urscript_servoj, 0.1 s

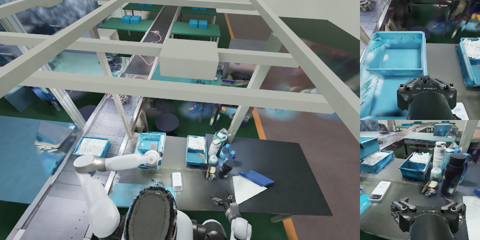R joints -121 74 70 136 19 -32 -37, 298 -334 163, 78 21 -59, 26 -96 0, 102. L joints -10 -42 59 -117 -132 11 -78, 521 133 206, 59 3 -81, 5 -100 0, 4. Camera -64 -66 1298, 65 5 -76, 10 -99 3
servoj([-2.1134, 1.2837, 1.2235, 2.3655, 0.3333, -0.5606, -0.6400]) # right
rq_move(0) # right
servoj([-0.1776, -0.7265, 1.0368, -2.0489, -2.3064, 0.1846, -1.3684]) # left
rq_move(245) # left

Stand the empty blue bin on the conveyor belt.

servoj([-0.1956, -0.5430, 1.0824, -2.1829, -2.2907, 0.2048, -1.3032]) # left
rq_move(255) # left
